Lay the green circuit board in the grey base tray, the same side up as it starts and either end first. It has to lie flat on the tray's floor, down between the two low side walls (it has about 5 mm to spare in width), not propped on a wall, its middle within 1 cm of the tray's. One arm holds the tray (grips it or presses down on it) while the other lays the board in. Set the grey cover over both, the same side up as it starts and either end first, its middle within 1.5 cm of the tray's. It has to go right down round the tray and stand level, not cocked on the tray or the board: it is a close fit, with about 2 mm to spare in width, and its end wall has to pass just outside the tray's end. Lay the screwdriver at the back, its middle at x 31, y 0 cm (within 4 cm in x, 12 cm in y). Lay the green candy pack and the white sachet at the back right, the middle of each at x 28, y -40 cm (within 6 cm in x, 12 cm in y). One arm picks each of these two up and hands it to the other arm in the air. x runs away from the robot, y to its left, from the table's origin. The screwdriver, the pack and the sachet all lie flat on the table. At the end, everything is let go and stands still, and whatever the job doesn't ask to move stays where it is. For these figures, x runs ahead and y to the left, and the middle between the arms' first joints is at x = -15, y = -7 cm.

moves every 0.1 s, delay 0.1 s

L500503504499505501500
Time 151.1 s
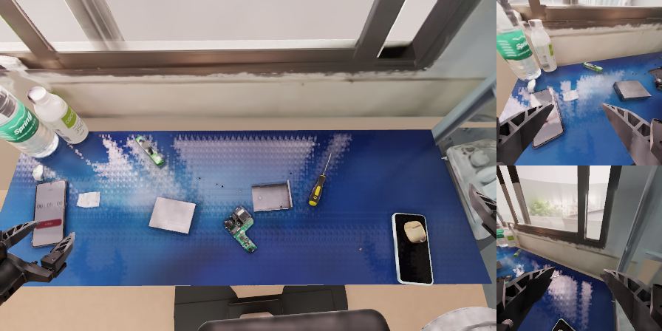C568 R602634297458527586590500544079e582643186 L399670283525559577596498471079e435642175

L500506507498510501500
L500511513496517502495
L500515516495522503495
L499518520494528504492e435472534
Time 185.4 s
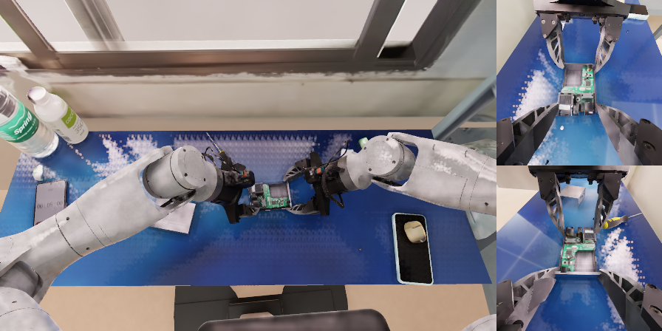C568 R523696308429571495492499600067e615604268 L503694307557582507513500401059e404630253

L500506498
L500503499
hold
hold
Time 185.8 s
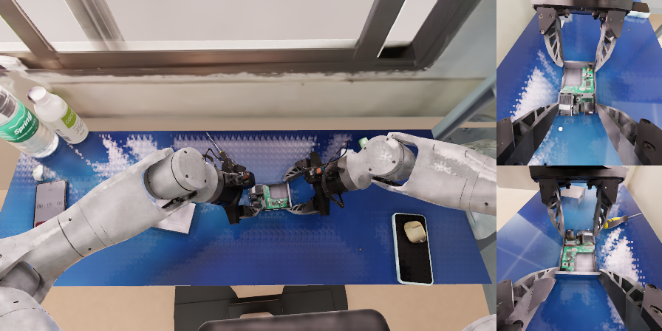C568 R523696308429571495492499600067e615604268 L504695306557582507513500401059e404631253

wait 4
L500501499500499501514
L500501499500499501513
L500500499500500500509
hold
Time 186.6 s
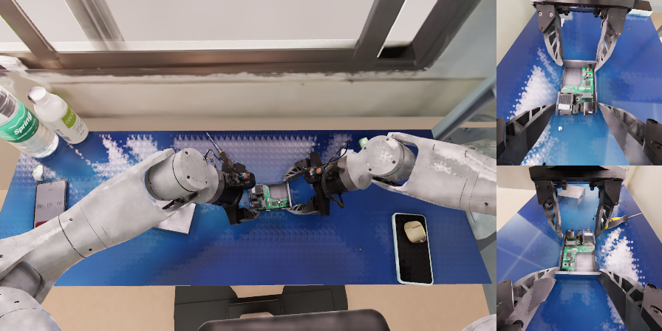C568 R523696308429571495492499600067e615604268 L504696306557582508513500401070e404631253

hold
hold
R501501500499500500514 L500492500
R501501500499500500512 L500485500
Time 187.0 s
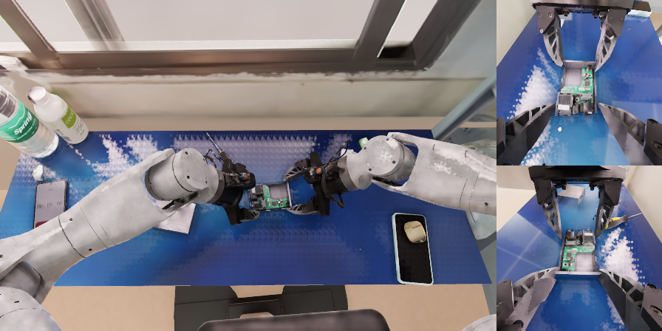C568 R523696308429570495492500600068e615604268 L504695306557582507513500401070e404631253

R501499499500500500509 L497477501
R500496498 L492474500501501500500
R500487499 L474480496503505500500
R499478501 L458488493504509500500
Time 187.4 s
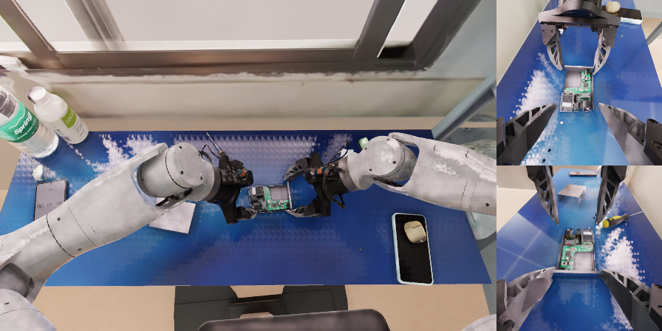C568 R523696308430571494492500600077e615603268 L501688305557582506511500401070e401627252

R504467503 L443497490505510501505
R509460503 L440500487505511500505
R520461505501501501500 L439502486505510500505
R527465505 L440503487505510501500
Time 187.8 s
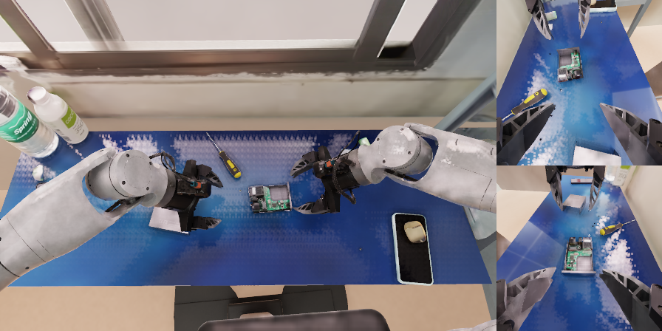C568 R527685307430571493492501600077e619599263 L480685299558581504495508400075e390614240

R524475505501502501500 L449503489503508501500e489479472
R516481505e507499482 L457503491502506500500e493484478
R507489502 L470501495502505500500
R502495501 L477502497502503501500
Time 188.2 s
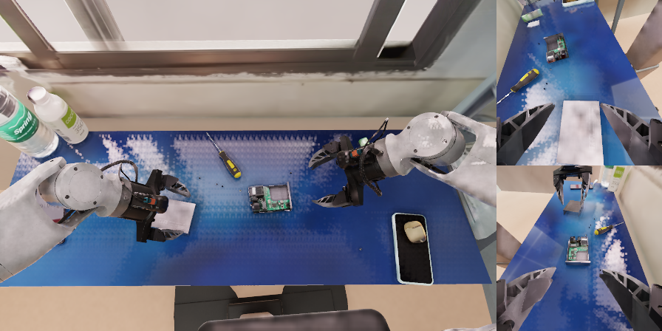C568 R535676309430571495493500600077e623596255 L461686294559581500483513402077e386606229

R499498499 L490500499
R498497500 L495500501
R498497500
R498497501
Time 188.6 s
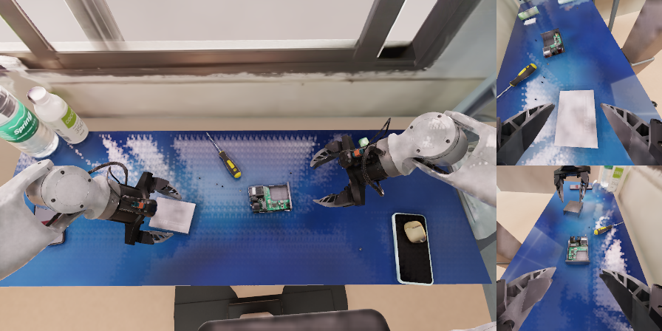C568 R536676309430571495494500600077e623597254 L457687293558581500481514403077e385603227

R499498500
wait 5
L501504501
L501508501
L501511500
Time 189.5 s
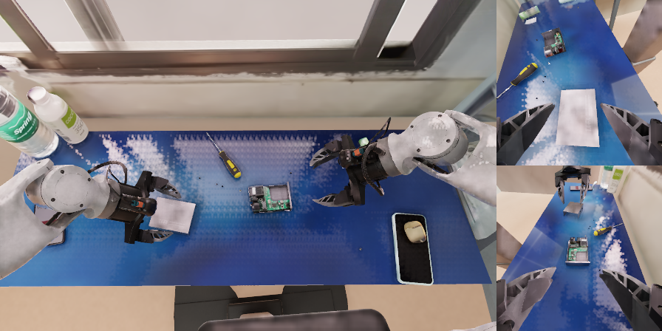C568 R535676309429571495493500600077e623597254 L457687294558581501481514403077e386604228

L501512498
L501509499
L501507500
L501505502
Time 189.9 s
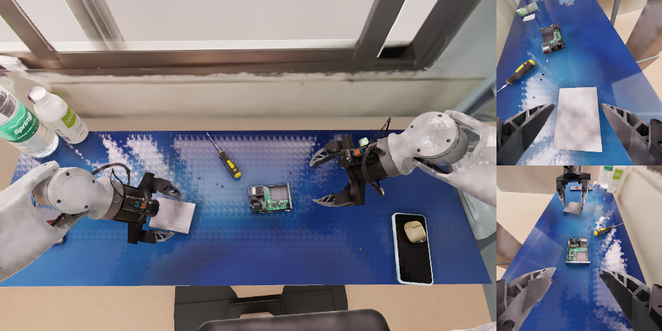C568 R535676309429571495493500600077e623597254 L457690294558581501481514403077e386606229

L501504503
L501506502
L501508500
L501509499498500500500
